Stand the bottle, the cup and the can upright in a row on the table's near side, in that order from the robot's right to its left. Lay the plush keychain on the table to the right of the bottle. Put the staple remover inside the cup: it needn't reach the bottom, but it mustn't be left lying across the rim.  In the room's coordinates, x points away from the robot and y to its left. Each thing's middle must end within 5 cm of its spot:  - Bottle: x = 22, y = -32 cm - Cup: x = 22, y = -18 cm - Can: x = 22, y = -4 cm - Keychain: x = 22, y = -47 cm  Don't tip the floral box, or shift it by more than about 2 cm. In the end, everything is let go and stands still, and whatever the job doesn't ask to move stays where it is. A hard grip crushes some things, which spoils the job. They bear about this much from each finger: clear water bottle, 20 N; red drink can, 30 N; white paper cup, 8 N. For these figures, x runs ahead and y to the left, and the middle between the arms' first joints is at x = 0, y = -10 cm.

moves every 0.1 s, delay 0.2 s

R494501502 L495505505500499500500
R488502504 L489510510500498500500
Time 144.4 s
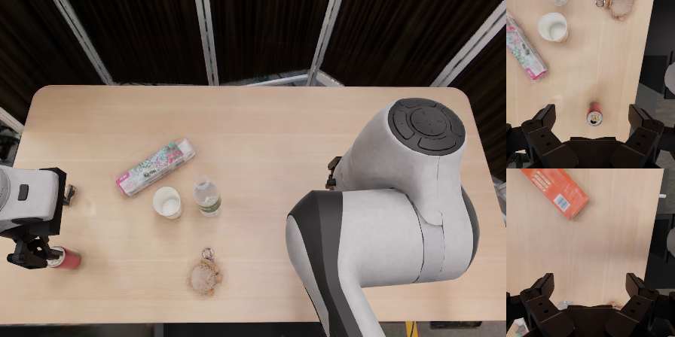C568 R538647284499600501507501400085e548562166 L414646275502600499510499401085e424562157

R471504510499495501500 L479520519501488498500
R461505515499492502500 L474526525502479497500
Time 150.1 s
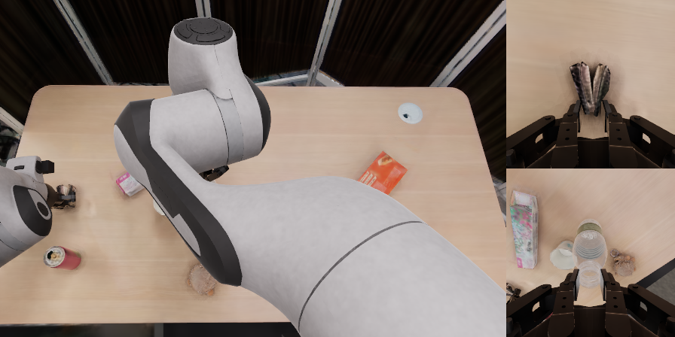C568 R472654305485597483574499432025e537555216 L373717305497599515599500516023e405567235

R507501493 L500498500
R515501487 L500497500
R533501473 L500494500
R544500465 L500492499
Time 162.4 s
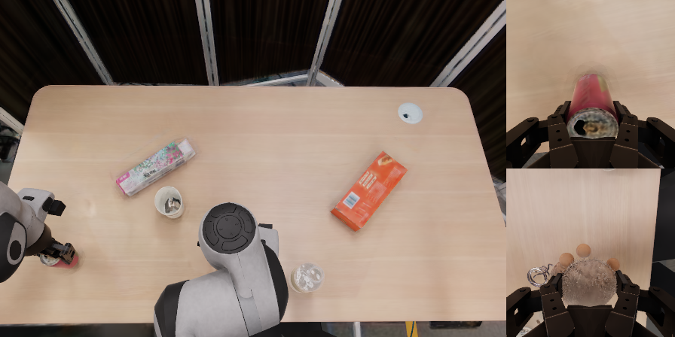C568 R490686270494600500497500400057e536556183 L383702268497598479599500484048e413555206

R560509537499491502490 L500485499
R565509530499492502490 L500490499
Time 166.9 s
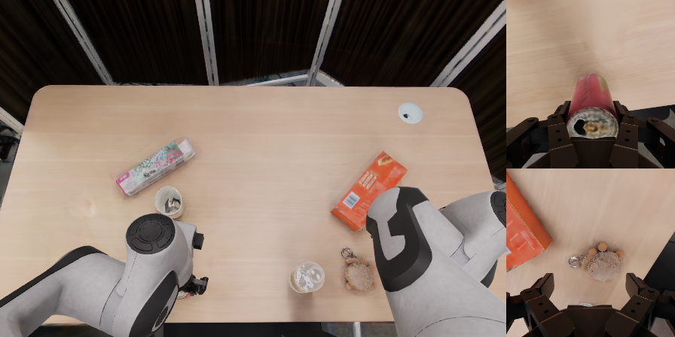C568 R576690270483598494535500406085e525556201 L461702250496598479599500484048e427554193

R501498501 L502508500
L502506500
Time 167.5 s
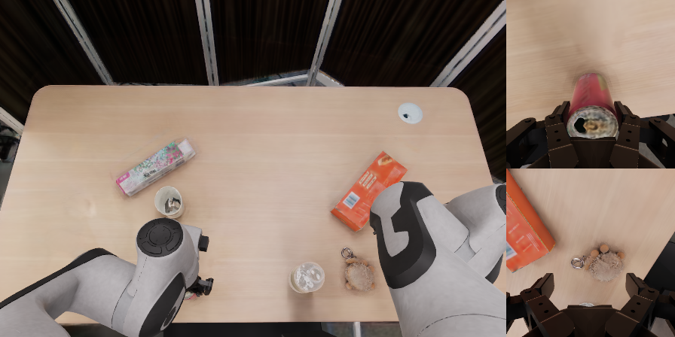C568 R576689271483598494535500406085e525556202 L462706250496598479599500484056e429554198

L501501500500500500515
L501501500500500500506
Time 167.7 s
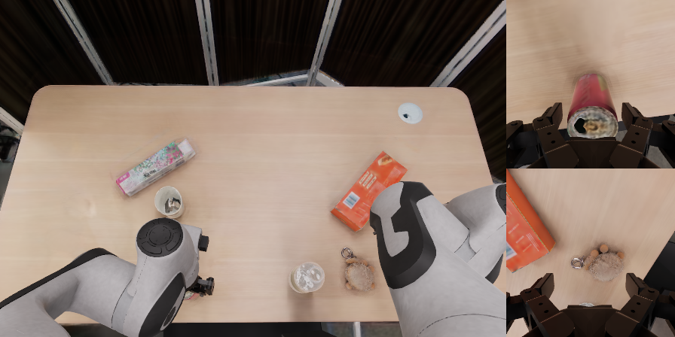C568 R577689271483598494535500406085e525556202 L462706250496598479599500483079e429554198

hold
hold
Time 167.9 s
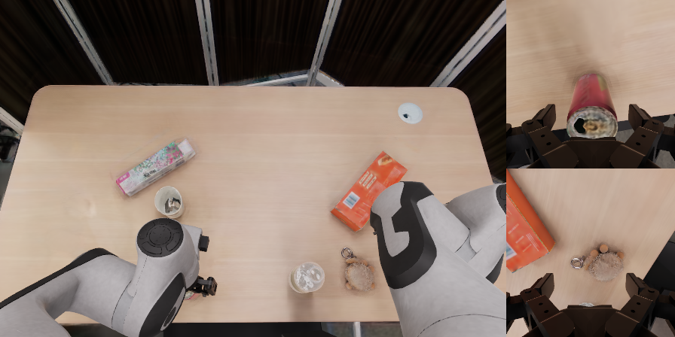C568 R577689271483598494535500406085e525556202 L462706250496598479599500483085e429554198

hold
hold
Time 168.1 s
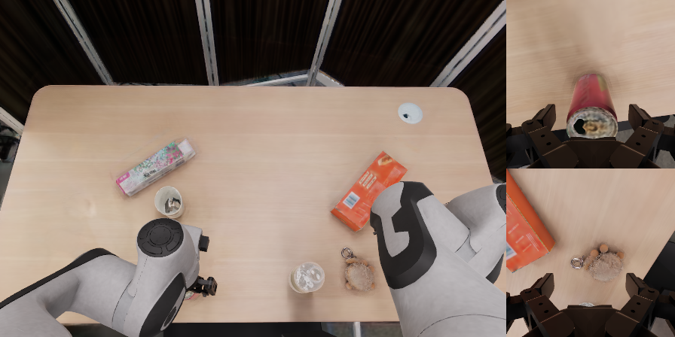C568 R576689271483598494535500406085e525556201 L462707250496598479599500483085e429554199

L500491500
L500481500
L499466504
L497459507500498500500
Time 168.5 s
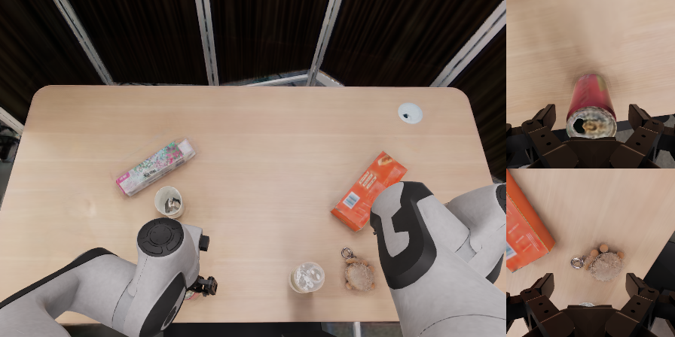C568 R576689271483598494535500406085e525556201 L462705251496598480599500483085e428554196

L490468529502491500500
L483479548505485501500
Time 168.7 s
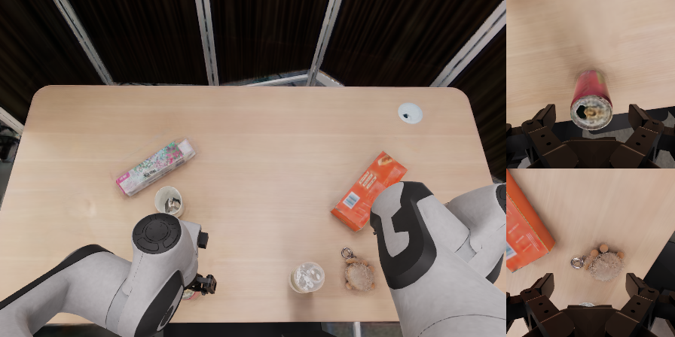C568 R576689271483598494535500406085e525556201 L462698252496598480599500484085e426554189

L478492564507480501500
L481495566507477501500
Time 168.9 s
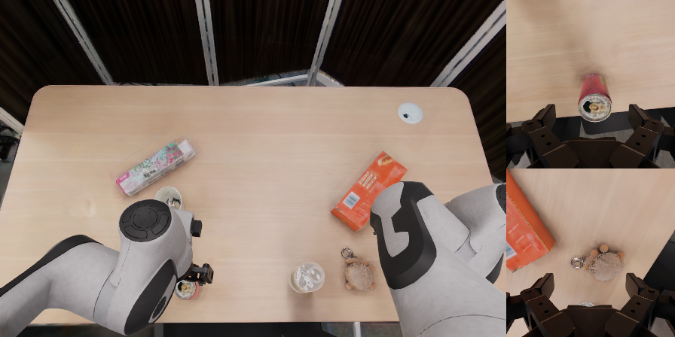C568 R576689271483598494535500406085e525556201 L460691259498598483600501493085e424554186

L482495566508477501500
L480495566508477502500
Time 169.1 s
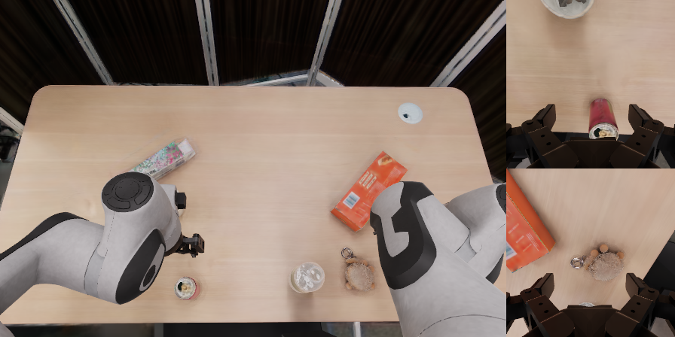C568 R576689271483598494535500406085e525556201 L454689276500599489599501514085e426554194

L482501558507482502500
L485508550505487501500
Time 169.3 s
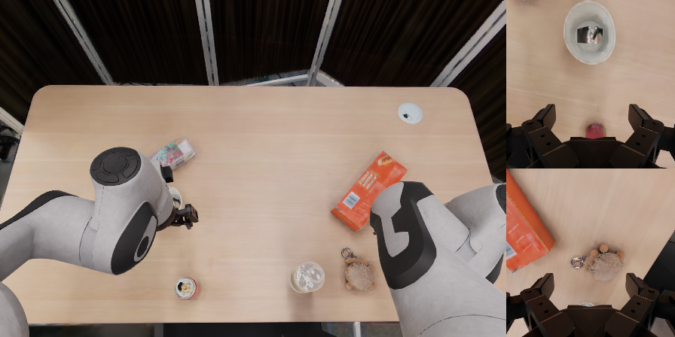C568 R576689271483598494535500406085e525556201 L451688286501600494596501527085e426554200

L492514530502493500500
L495515515
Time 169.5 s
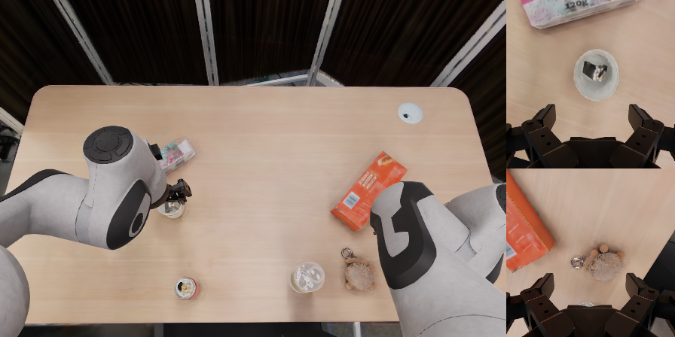C568 R576689271483598494535500406085e525556201 L447690300500600499591500540085e426556209

L499508502
hold
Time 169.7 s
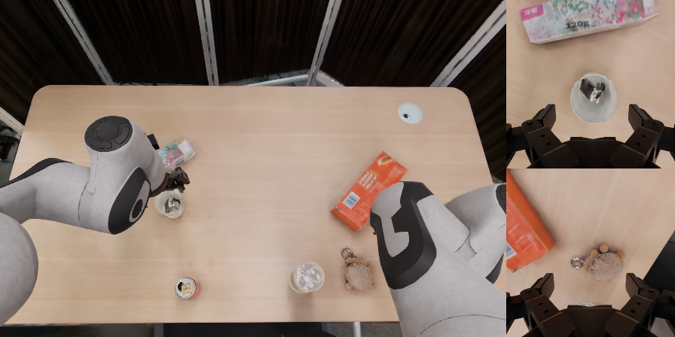C568 R576689271483598494535500406085e525556201 L446693304500600499591500542085e425557214

L499498500
L499498499
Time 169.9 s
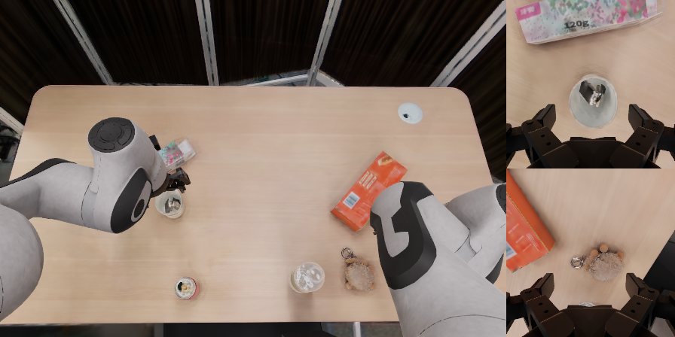C568 R576689271483598494535500406085e525556201 L446694304500600500591500542085e425557216

hold
hold
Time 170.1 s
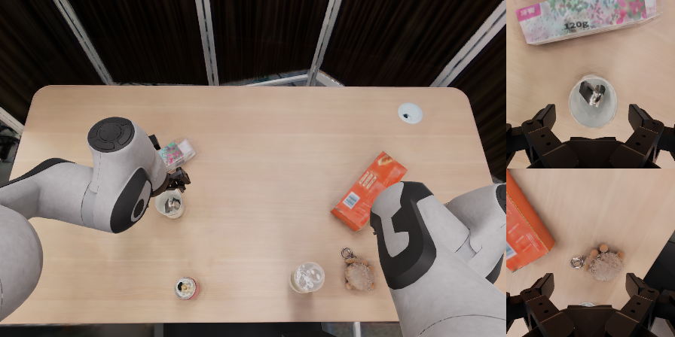C568 R576689271483598494535500406085e525556201 L446694304500600500591500542085e425557215

hold
hold
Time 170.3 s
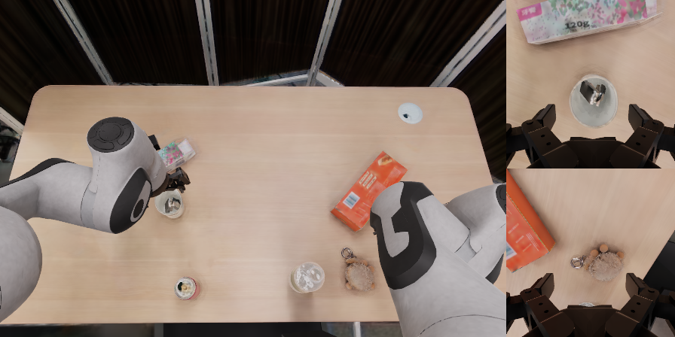C568 R576689271483598494535500406085e525556201 L446693304500600500591500542085e425557215

L501508500
L502516500
L503528501
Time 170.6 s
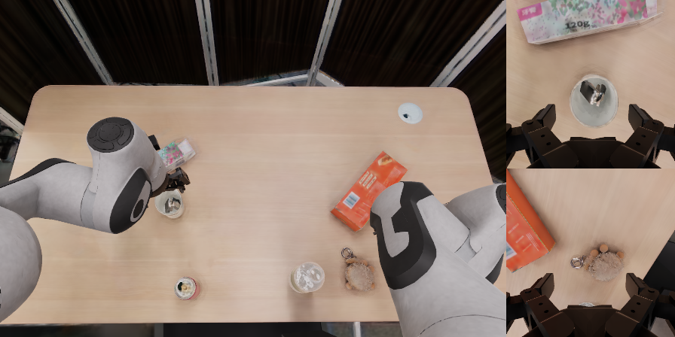C568 R576689271483598494535500406085e525556201 L446694304500600500591500542085e425557215

L503534502
L501529502
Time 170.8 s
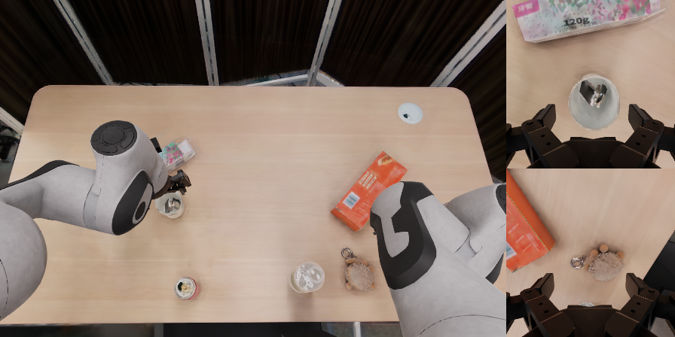C568 R576689271483598494535500406085e525556201 L446697303500600499591500542085e426558218

L500520502
L500510502
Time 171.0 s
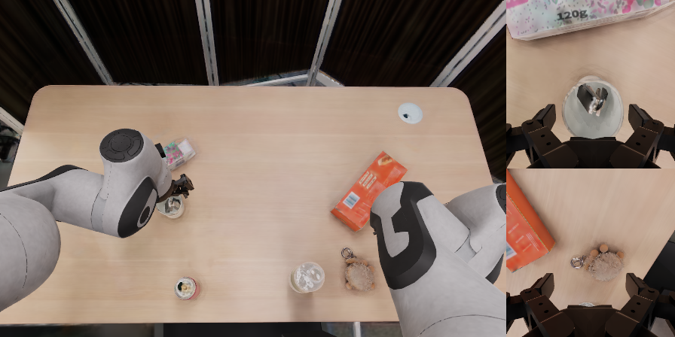C568 R576689271483598494535500406085e525556201 L447706303500600499591500542085e426561225

L501508501
L501507501
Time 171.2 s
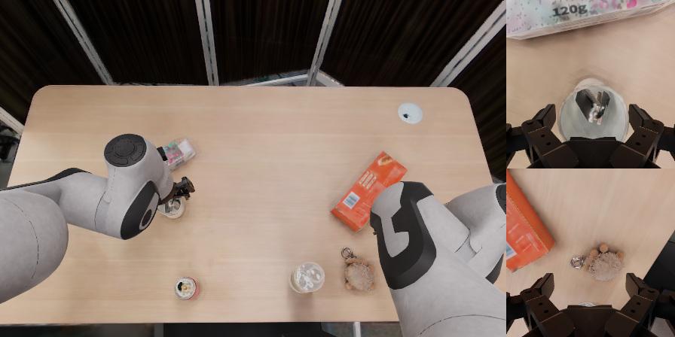C568 R576689271483598494535500406085e525556201 L446708303500600499591500542085e426562227

L500505502
L500502502500499500477
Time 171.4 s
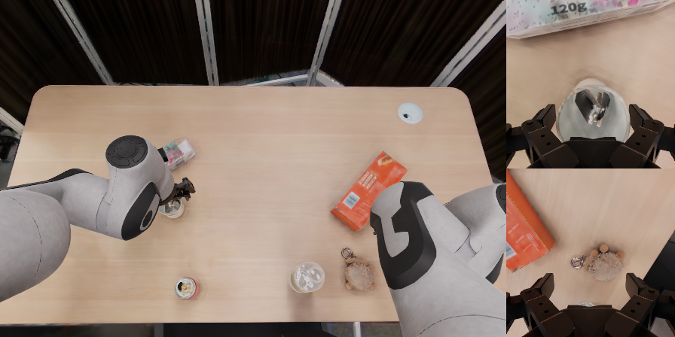C568 R576689271483598494535500406085e525556201 L447709303500600499591500542085e426562228

L501501501500499500477
L501501500500500500481
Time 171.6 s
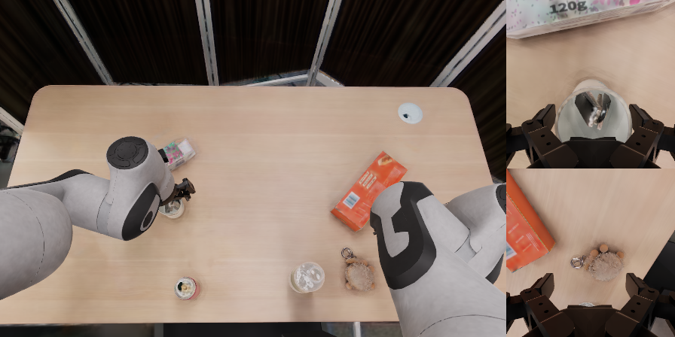C568 R576689271483598494535500406085e525556201 L446710303500600499591500542083e426562229

L500501501500500500490
hold
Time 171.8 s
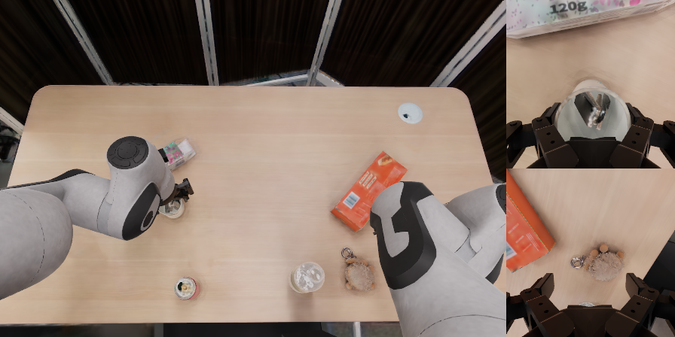C568 R576689271483598494535500406085e525556201 L447710303500600499591500542062e426563229

hold
hold
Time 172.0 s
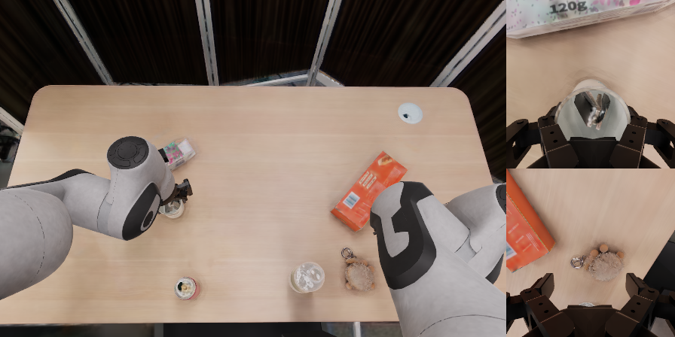C568 R576689271483598494535500406085e525556201 L447710304500600499591500542061e426562229

hold
L500496500
L500492500
L500479500
L500468499
L500469498
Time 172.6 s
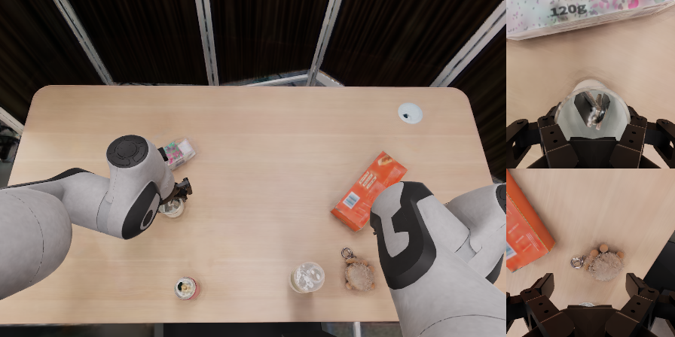C568 R576689271483598494535500406085e525556201 L447707304500600500590500543061e426561226

L500477497
L500492498
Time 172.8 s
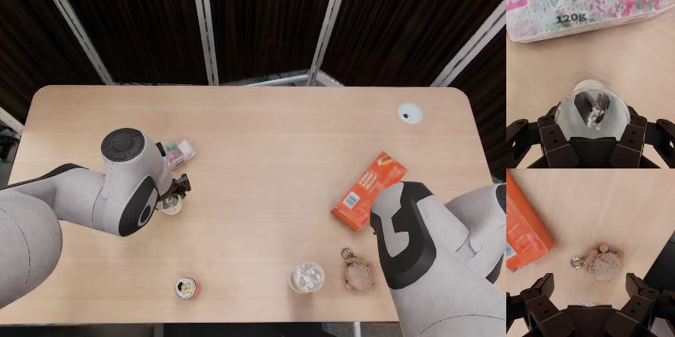C568 R576689271483598494535500406085e525556201 L447701304500600500590500543061e426560222

L500497499
hold
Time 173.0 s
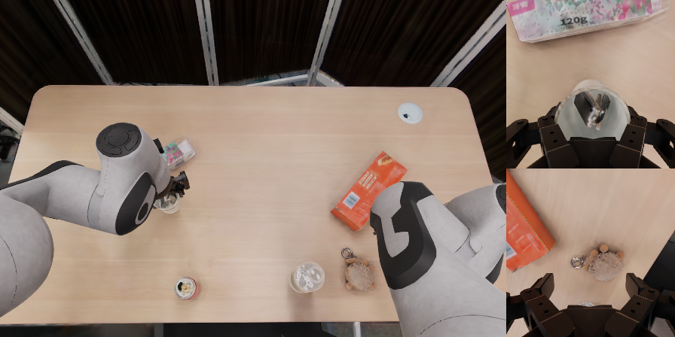C568 R576689271483598494535500406085e525556201 L447698304500600500590500543061e426558219

hold
hold
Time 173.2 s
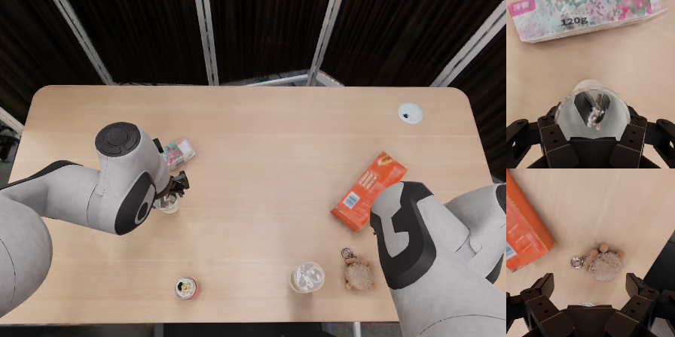C568 R576689271483598494535500406085e525556201 L447698304500600500590500543061e426558219

L506500493
L512500487
L528502472500502500500
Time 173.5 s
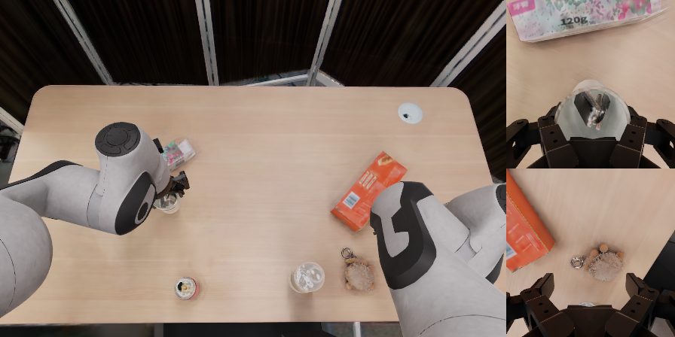C568 R576689271483598494535500406085e525556201 L447698304500600499591500542061e426558218

L538502463501504500500
L547503454501506500500
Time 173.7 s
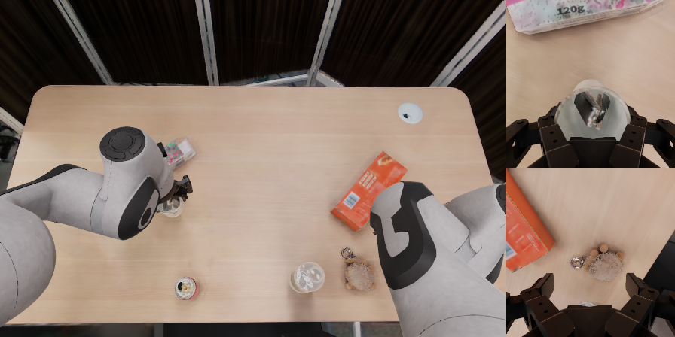C568 R576689271483598494535500406085e525556201 L450698300500600499591500542061e427558217

L547503453501507500500
L547503453501508500500
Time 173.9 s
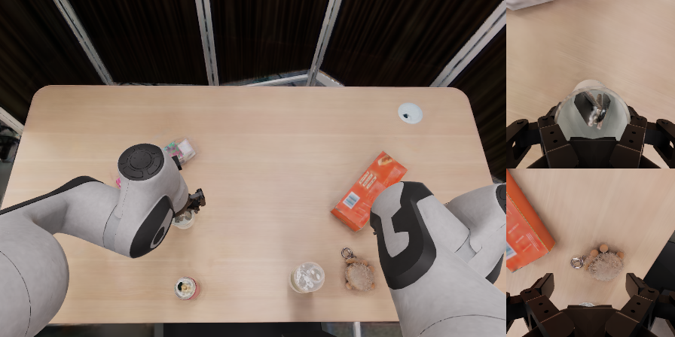C568 R576689271483598494535500406085e525556201 L459699292500600499593501538061e428557213

L547504453501508499500
L547503453500507499500
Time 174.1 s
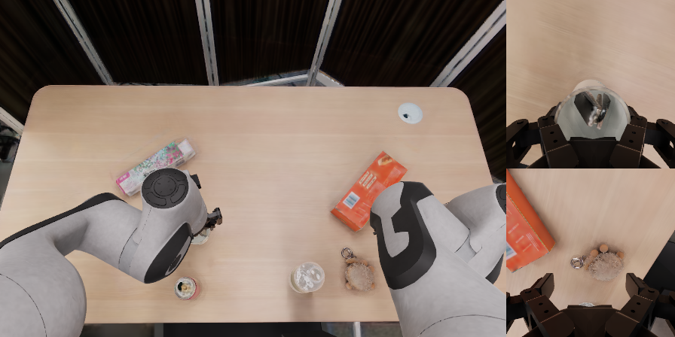C568 R576689271483598494535500406085e525556201 L472700279500600499595501530061e431556208

L547503453500507500500
L542506461500506500500
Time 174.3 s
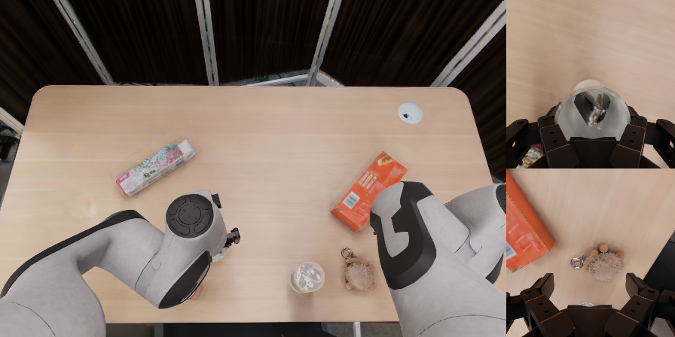C568 R576689271483598494535500406085e525556201 L479700272500600500597500526061e432556205

L535510466501504500500
L519516482
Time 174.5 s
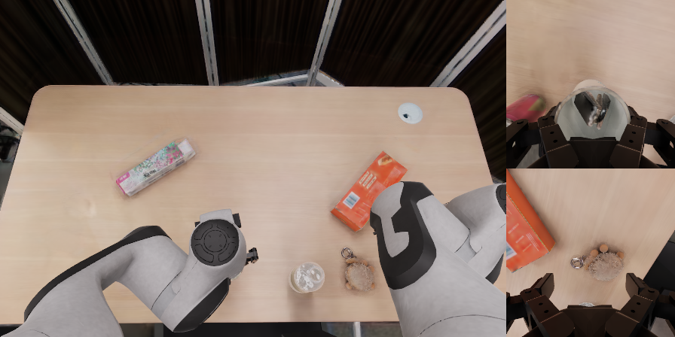C568 R576689271483598494535500406085e525556201 L489701262500600499598500521061e434556203

L511518491
L503515499
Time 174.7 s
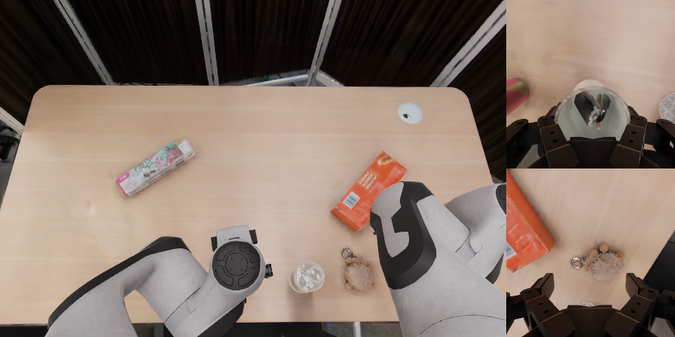C568 R576689271483598494535500406085e525556201 L495703256500600500598500518061e436556205

L502511501
L500507501
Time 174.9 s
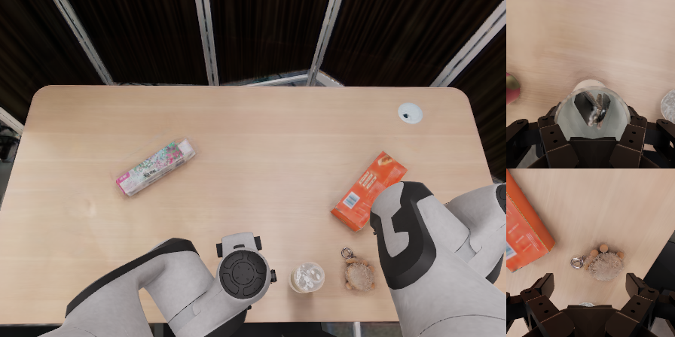C568 R576689271483598494535500406085e525556201 L497708254500600500598500518061e438557209

L501505501
L501503501500500500524
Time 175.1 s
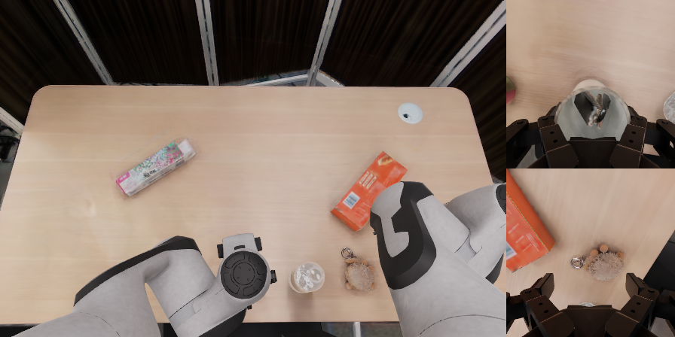C568 R576689271483598494535500406085e525556201 L497709254500600500598500518061e439558211

L501501501500500500524
L501500500500500500520
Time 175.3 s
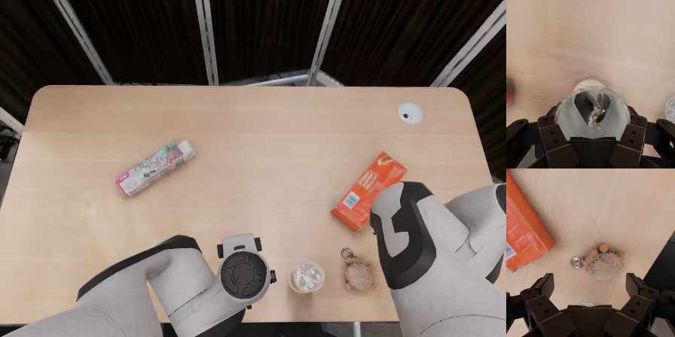C568 R576689271483598494535500406085e525556201 L496709254500600500598500518063e439558212

L500500500500500500511
hold
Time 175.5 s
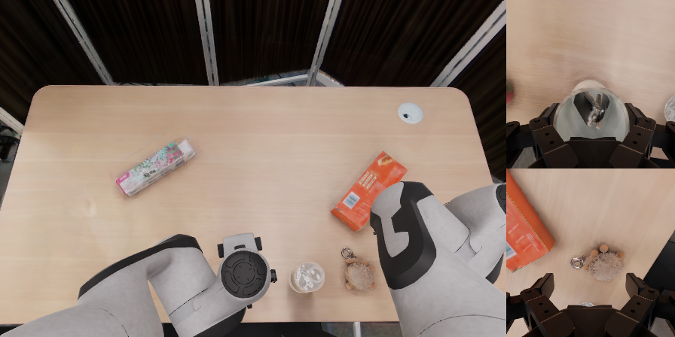C568 R576689271483598494535500406085e525556201 L497710255500600500598500518079e439558212

hold
hold
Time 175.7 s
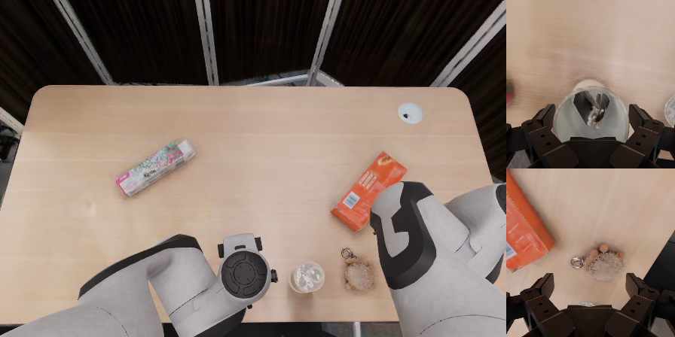C568 R576689271483598494535500406085e525556201 L497710254500600500598500518085e439558212

hold
hold
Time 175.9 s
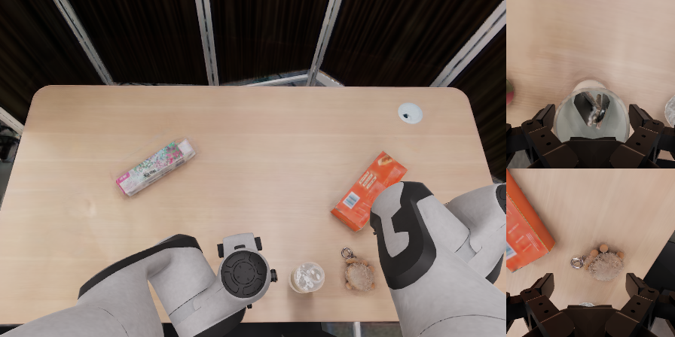C568 R576689271483598494535500406085e525556201 L497710255500600500598500519085e439558212

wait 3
L500492500
L500484500
L499464499
L499451498
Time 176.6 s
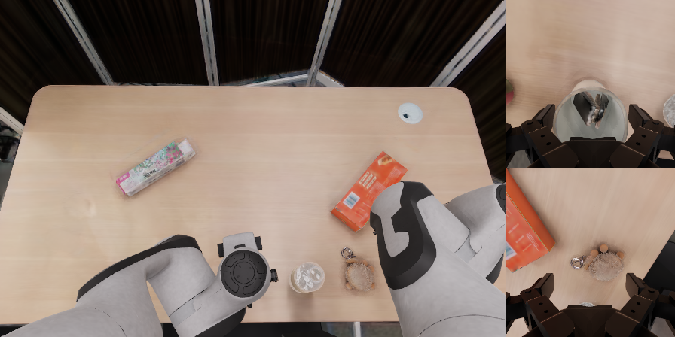C568 R576689271483598494535500406085e525556201 L497708255500600500598500519085e438558210

L499447498
L499453498
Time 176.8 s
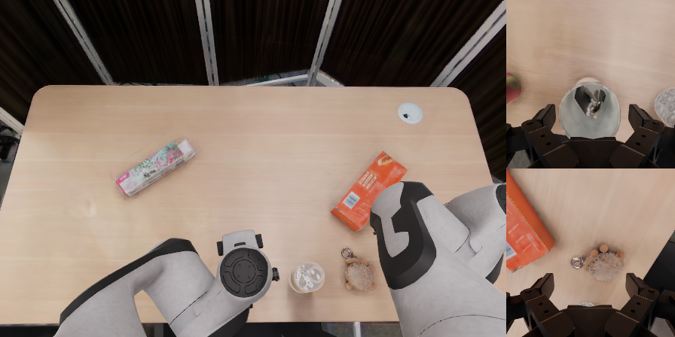C568 R576689271483598494535500406085e525556201 L497700255500600500598500519085e436556201

L499470499
L498481500
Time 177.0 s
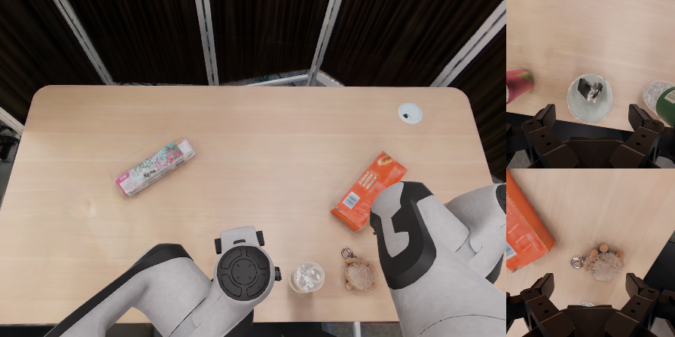C568 R576689271483598494535500406085e525556201 L497689254500600501598500518085e431554189

L498494499
L499498500
